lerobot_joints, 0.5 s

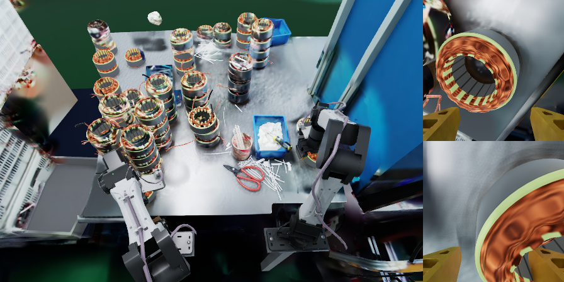R joints -18 109 73 -54 6 -24, 316 -352 45, -4 -10 -99, 10 -99 9, 53. L joints 31 52 39 -61 3 99, 155 313 112, 26 9 -96, -90 -35 -27, 57. Camera -183 48 898, 57 0 -82, -3 -100 -3
{"right_j1.pos": -18.2, "right_j2.pos": 108.8, "right_j3.pos": 72.6, "right_j4.pos": -54.0, "right_j5.pos": 6.4, "right_j6.pos": -24.0, "right_grip.pos": 56, "left_j1.pos": 30.8, "left_j2.pos": 52.2, "left_j3.pos": 39.1, "left_j4.pos": -61.4, "left_j5.pos": 3.4, "left_j6.pos": 99.5, "left_grip.pos": 61}

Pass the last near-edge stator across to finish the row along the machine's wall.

{"right_j1.pos": -18.3, "right_j2.pos": 107.6, "right_j3.pos": 78.3, "right_j4.pos": -58.9, "right_j5.pos": 5.5, "right_j6.pos": -22.8, "right_grip.pos": 58, "left_j1.pos": 30.8, "left_j2.pos": 52.2, "left_j3.pos": 39.1, "left_j4.pos": -61.4, "left_j5.pos": 3.4, "left_j6.pos": 99.5, "left_grip.pos": 62}
